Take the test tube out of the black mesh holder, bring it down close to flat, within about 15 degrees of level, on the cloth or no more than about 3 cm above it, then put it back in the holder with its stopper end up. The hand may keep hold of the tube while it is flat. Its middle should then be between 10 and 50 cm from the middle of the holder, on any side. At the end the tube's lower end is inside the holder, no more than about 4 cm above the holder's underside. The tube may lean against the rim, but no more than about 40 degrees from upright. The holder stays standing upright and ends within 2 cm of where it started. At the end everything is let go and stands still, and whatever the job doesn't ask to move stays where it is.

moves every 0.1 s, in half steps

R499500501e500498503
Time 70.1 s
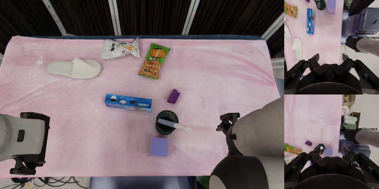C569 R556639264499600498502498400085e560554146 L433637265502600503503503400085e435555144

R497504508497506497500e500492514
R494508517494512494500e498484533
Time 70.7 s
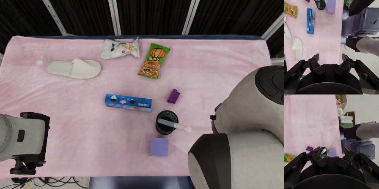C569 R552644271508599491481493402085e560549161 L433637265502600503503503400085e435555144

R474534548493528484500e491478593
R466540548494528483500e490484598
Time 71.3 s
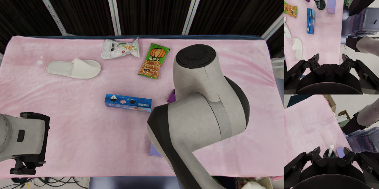C569 R541658283521596481451494413085e555546190 L433637265502600503503503400085e435555144

R460548531500522486500e486510576
R465544527501518487500e486512565
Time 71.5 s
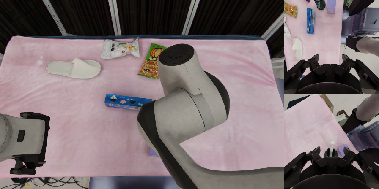C569 R537663286524595480444497417085e554547197 L433637265502600503503503400085e435555144

R472540520501514490500e487512552
R477530514501510493500e490510538
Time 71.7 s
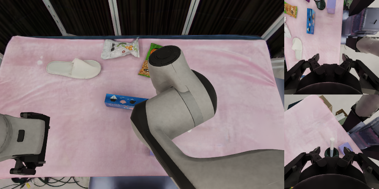C569 R534667288526594479440499420085e553548202 L433637265502600503503503400085e435555144

R486516508501506496500e494506523
R494504506e499502510
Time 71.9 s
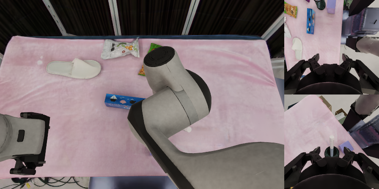C569 R533669288527594479439500421085e552549204 L433637265502600503503503400085e435555144

hold
hold
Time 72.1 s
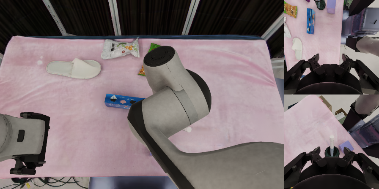C569 R533668289527594479438500421085e552549204 L433637265502600503503503400085e435555144

hold
hold
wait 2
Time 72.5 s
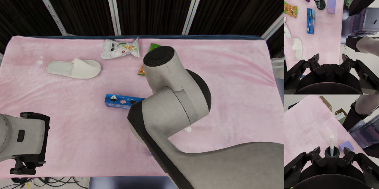C569 R533668289527594479438500421085e552549204 L433637265502600503503503400085e435555144

R507524496500500500460
R513544490500500500460
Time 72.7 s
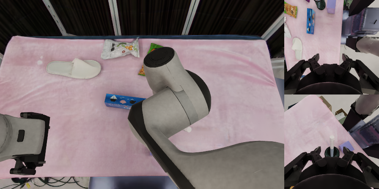C569 R534671288527594478439500421076e552549205 L433637265502600503503503400085e435555144

R510538493500500500461
R507528496500500500470
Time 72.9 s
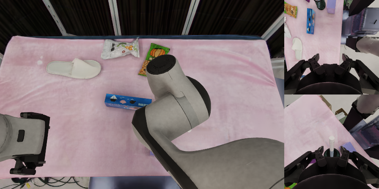C569 R535675287527594478439499421057e552550207 L433637265502600503503503400085e435555144

R506520497501500501480
R510530493500500500490
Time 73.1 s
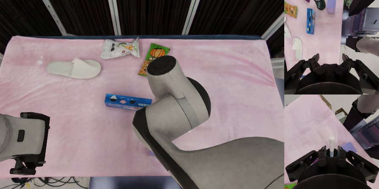C569 R535677286527594478439499421042e552550207 L433637265502600503503503400085e435555144

R509530494
R504518499
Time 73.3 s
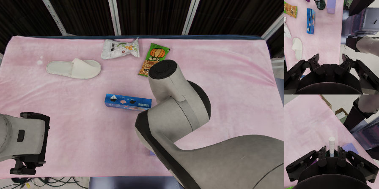C569 R536680286527594478439499421042e552550209 L433637265502600503503503400085e435555144

R503512500
R506512497
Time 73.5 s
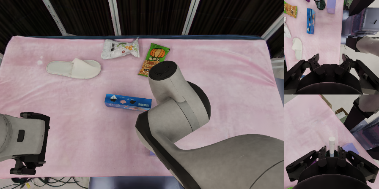C569 R536681286527594478439499421042e552550209 L433637265502600503503503400085e435555144

R506514497
R504516496
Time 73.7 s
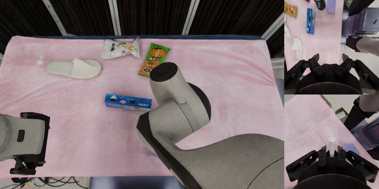C569 R537682285527594478439499421042e552551210 L433637265502600503503503400085e435555144

R503516497
R503510500
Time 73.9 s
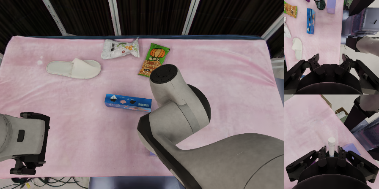C569 R537684285527594478439499421042e552551210 L433637265502600503503503400085e435555144

hold
hold
